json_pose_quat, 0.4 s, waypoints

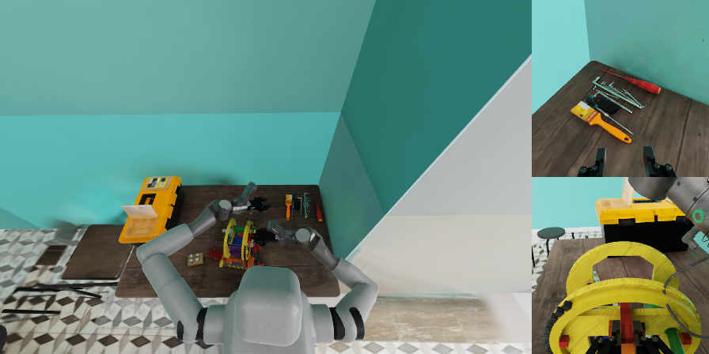R 366 78 226, 14 95 -27, 99 -15 0, 12. L 543 5 256, 40 -80 -44, -87 -48 9, 40. Camera -48 -1 1192, 64 1 -77, 0 -100 -1
{"right": {"position": [0.366, 0.078, 0.226], "rotation": [0.395, -0.602, -0.521, -0.459], "gripper": 0.012}, "left": {"position": [0.543, 0.005, 0.256], "rotation": [0.299, 0.742, -0.413, 0.434], "gripper": 0.040}}

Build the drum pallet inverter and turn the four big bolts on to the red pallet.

{"right": {"position": [0.373, 0.076, 0.227], "rotation": [0.392, -0.602, -0.520, -0.462], "gripper": 0.000}}
